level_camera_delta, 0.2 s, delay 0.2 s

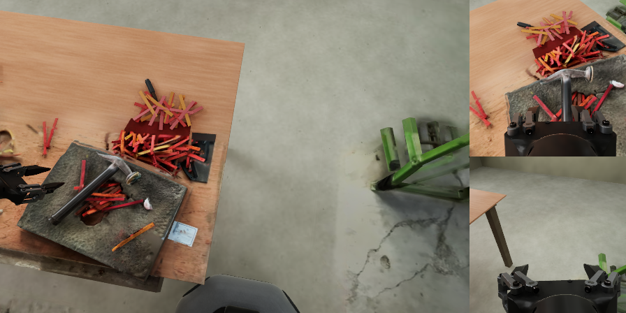R 505 628 50, -17 59 79, 98 0 21, 90. L -425 728 232, 36 83 43, 75 1 -66, 53. Camera 876, 0 93 36, 100 0 0

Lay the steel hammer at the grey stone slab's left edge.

L520529498491503506499
